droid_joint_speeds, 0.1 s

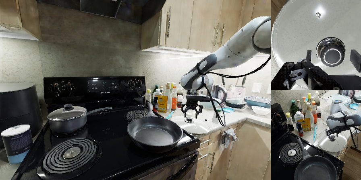R joints -11 41 -8 -88 7 127 15, 663 -217 18, -3 0 -100, 59 80 -2, 70. Camera 165 467 365, 89 -42 -20, -42 -91 2

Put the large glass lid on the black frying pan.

[0.00, 0.05, 0.00, 0.01, 0.01, 0.04, 0.00, 0.20]
